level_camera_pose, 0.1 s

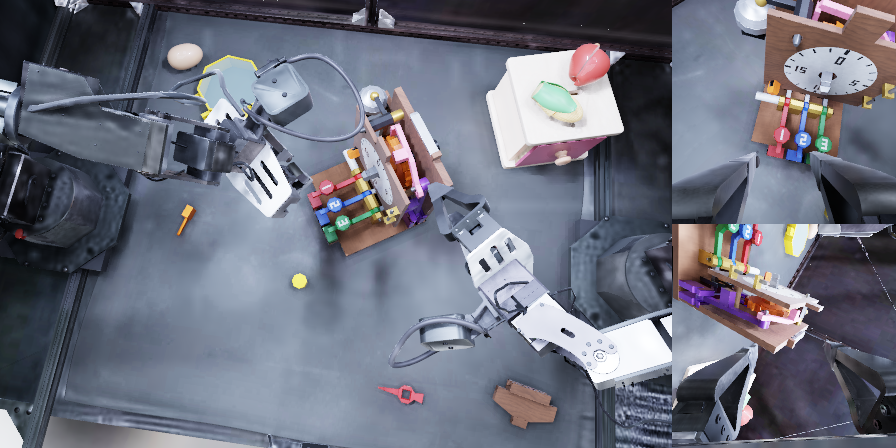R 123 490 137, -45 48 75, -48 -84 25, 67. L -61 538 204, 51 83 23, 58 -13 -81, 39. Camera 718, -1 97 23, 100 1 0
R531622284455548575452416525067 L485635301551583523558487419039

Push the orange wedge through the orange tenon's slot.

L476640301538592515565485425038
